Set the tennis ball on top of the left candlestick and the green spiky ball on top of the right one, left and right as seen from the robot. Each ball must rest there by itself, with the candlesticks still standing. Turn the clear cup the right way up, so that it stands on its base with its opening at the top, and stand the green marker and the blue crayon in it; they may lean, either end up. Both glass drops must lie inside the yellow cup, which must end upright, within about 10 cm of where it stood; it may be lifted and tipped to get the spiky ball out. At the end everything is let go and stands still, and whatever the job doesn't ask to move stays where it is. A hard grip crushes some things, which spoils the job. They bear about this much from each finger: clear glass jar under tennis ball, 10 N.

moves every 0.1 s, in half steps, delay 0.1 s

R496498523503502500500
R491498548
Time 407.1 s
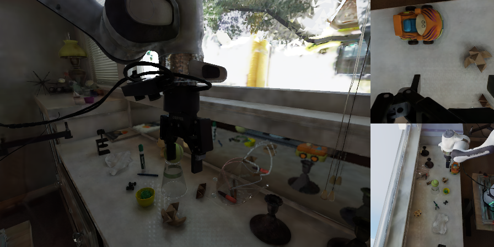C516 R498553334501599484440513579088e395448298

R482494602510504501500
R476492650513508500500
R474490682516510500500
R477488698517512501500
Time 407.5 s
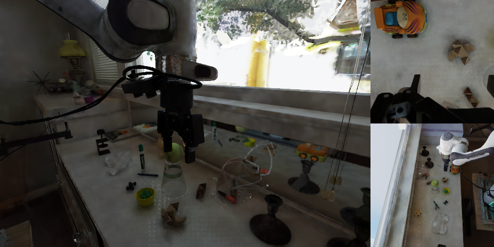C516 R494552347501599488441510580088e395448299

R480490690517512501500
R485492679516512503500
R493494638513510503500
R499494607509508502500
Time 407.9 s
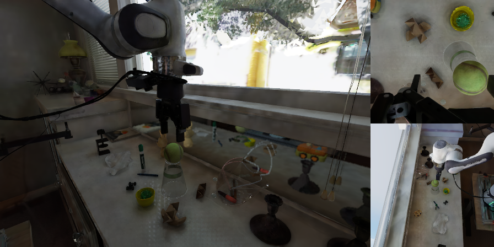C516 R488551377501600497444503583088e399449306

R505496565506506502500
R509496536504506501500
R509496521504506501500
R507494514
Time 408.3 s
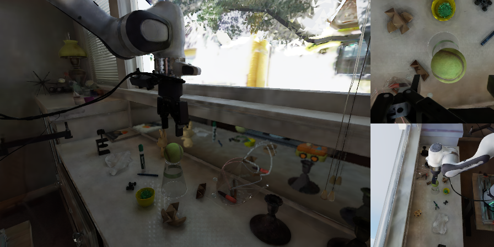C516 R488551383500600498445502584088e402449309

R505494512
R505494512
R505496510
R505498507
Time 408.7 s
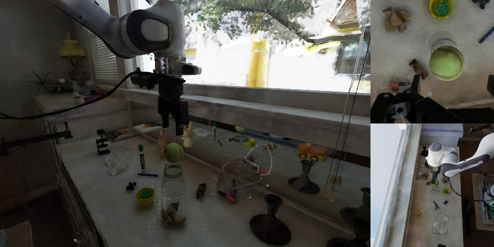C516 R489550384500600500447500585088e402449309

R503502503
hold
hold
hold
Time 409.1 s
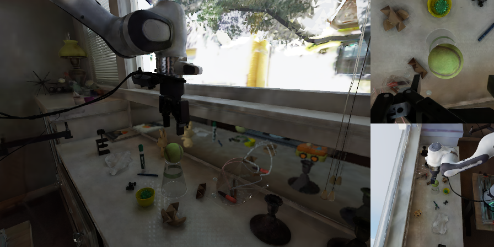C516 R489550385500600500447500585088e403450310

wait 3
R497516497
R497536495
R496568492
R493596489
R492604491
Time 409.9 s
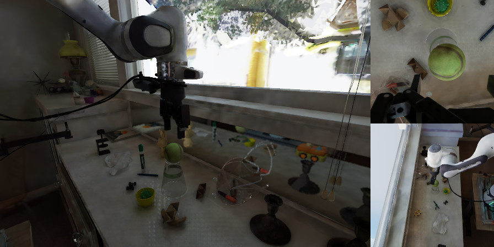C516 R490555385500600500448500585088e404450311

R492598491
R492576494
R492556494
R494530495
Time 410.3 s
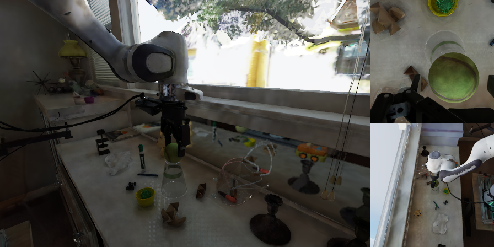C516 R490569384500600500448500585088e408452314

R492514494
R492504494
R492502494
R492502494
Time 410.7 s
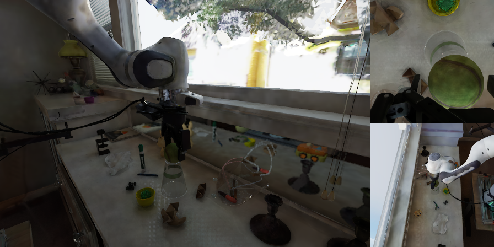C516 R490571385500600500448500585088e409452315

R492502494
R492502494500498500460
R492500494500498500460
R494498495500498500460
R495496496500498500460
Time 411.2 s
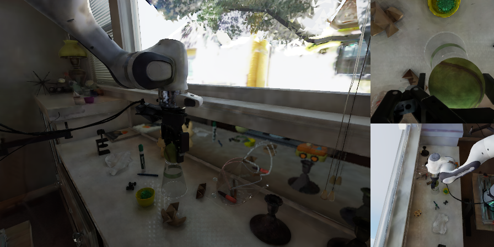C516 R489572384499600500448500585071e409452315

R497494497500498500460
R498496499500498500460
R500496500500498500460
R500498500500498500460
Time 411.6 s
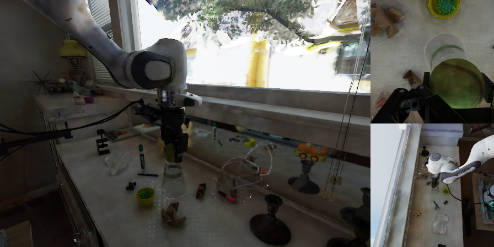C516 R489572384500600500447500585064e409452315

hold
hold
hold
R504482498
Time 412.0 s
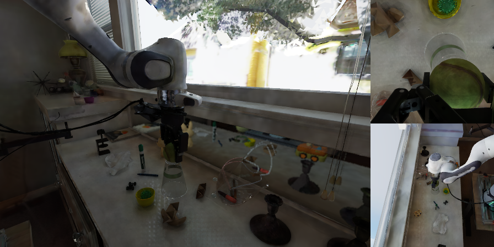C516 R489571384500600500447500585064e408452314

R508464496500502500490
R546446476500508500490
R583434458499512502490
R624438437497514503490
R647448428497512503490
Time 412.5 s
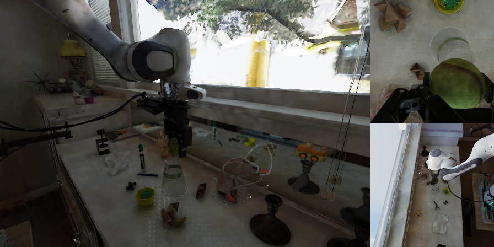C516 R494565381501600501449500586064e408451313

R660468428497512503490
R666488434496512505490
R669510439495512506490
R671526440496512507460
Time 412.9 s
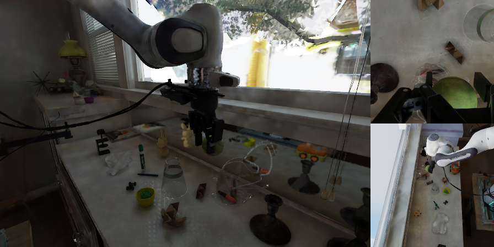C516 R515557368503600502455500589055e414453313

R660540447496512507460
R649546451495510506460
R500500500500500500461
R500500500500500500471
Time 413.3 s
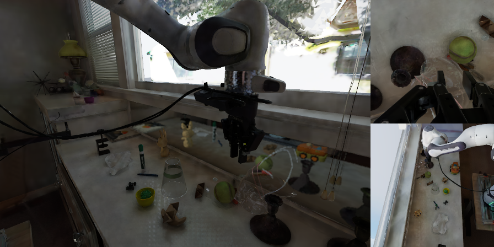C516 R535560358502600501460499592025e426459316

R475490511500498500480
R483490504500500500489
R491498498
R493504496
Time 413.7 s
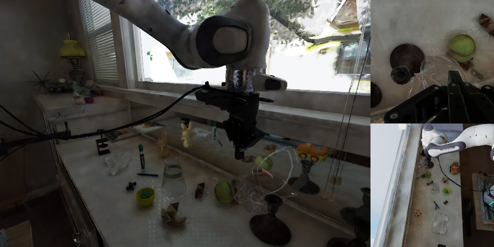C516 R535558359502600502459499591000e426459316

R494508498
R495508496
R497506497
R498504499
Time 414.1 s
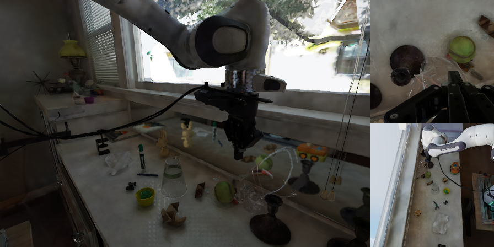C516 R534559359502600502459499591000e426459316

hold
hold
hold
R491516511500506497540
R482534521501510496540
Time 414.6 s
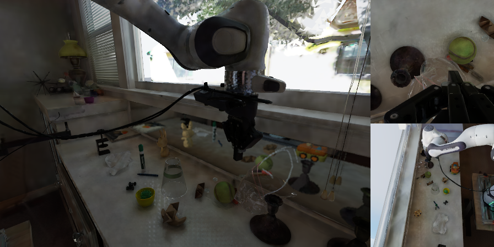C516 R534560359502600502460499592002e426459316

R465564538503514490540
R450586552503518487540
R450580547503518487540
R456562536502514488540
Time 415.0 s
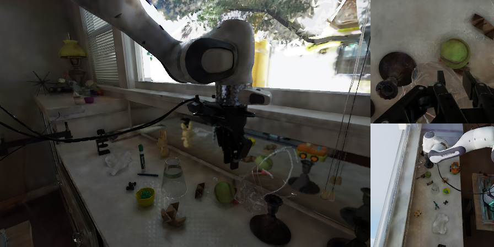C516 R529569365505600503467499594034e425459318

R475532518501508490540
R490508502499504492540
R500494494498502493532
R502490491498500496524
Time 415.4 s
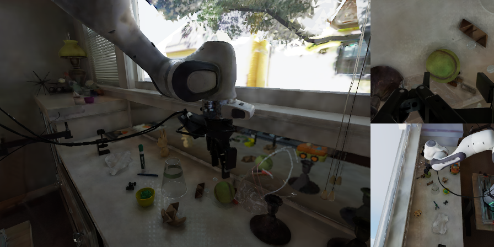C516 R524576369508600504472499596069e424459319

R504490493498498496515
R504494493498498496506
R504496493
R502498494
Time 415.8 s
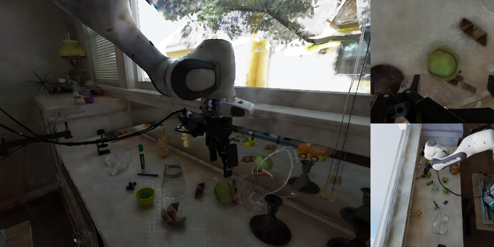C516 R525575369509600503472500596088e423458319

hold
hold
hold
R499500504
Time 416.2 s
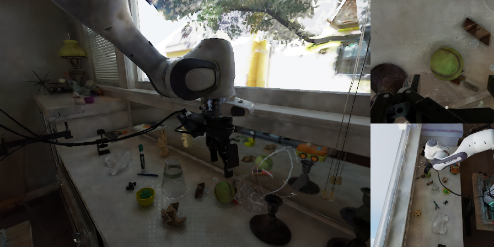C516 R525574368510599503471500596088e423458318

R499500504
R505522504
R510544503
R516576506
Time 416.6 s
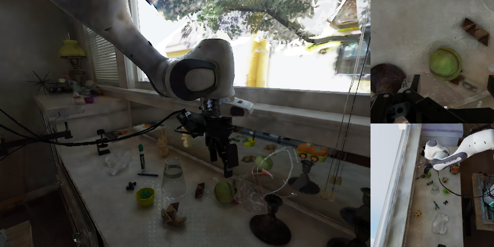C516 R525575368510599503471500596088e424459319

R520604507
R523616509
R522618511
R519598511
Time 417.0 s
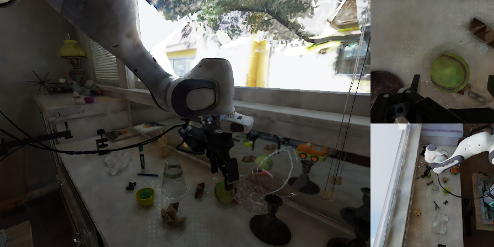C516 R526587368510599502471501596088e427462321

R519576511
R518544513
R518524513
R518510513
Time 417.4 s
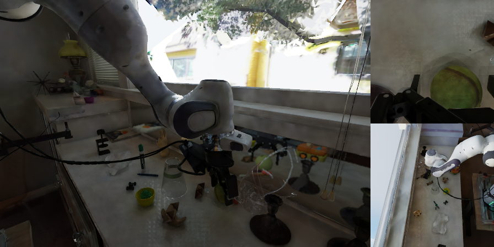C516 R526597368510599501471502596088e432466324

R518508513
R515508513
R514510512
R512510510502498501460
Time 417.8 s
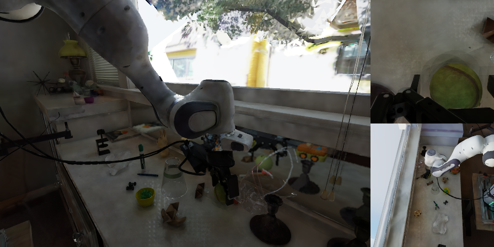C516 R527597368511599502472501596088e433466325

R508510506500498503460
R505508504499498502460
R502504501499498502460
R498498499499498502460
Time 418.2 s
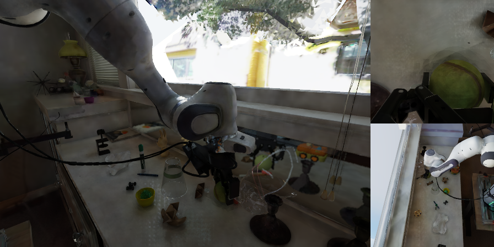C516 R529598370510599503471500596065e434468326

R495498496499498502460
R495498496499500502460
R495498496499500502460
R495498496
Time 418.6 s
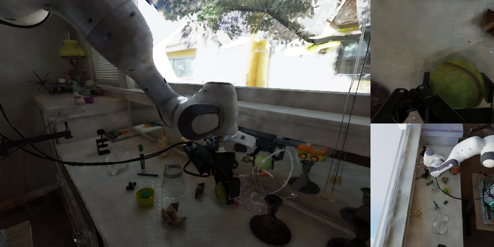C516 R529598370510599503471500596065e434468326

R495498496
R497498497
R497498497
R497498497
R497498497
R497498497
R497498497
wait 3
R491476498500498500490
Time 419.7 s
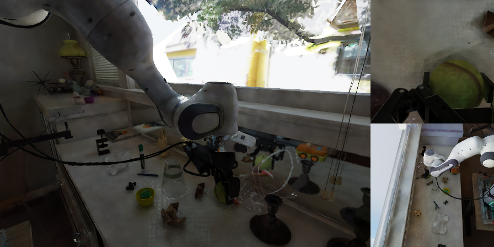C516 R528598370509600503471500596065e434468326

R485454496500496500490
R481408476501472498490
R478368455501448498490
R489354420504420498490
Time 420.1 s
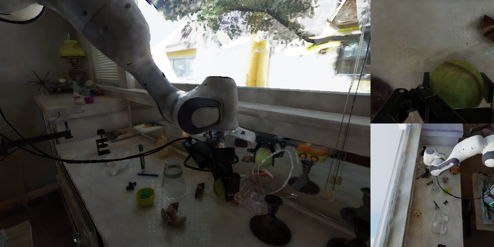C516 R527593369508600503464500593065e432465324

R492384425504432498490
R501396412505422497490
R499436439505440497490
R523430451507432495490
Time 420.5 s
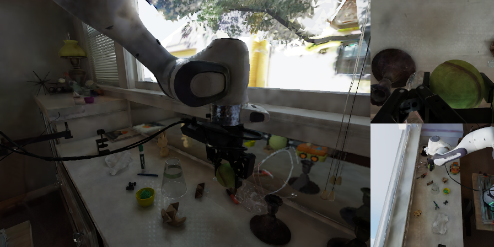C516 R528575356507600506434500575065e424458315

R549418458507424495490
R560424472505432494490
R570434486505448494490
R552460500504470495490
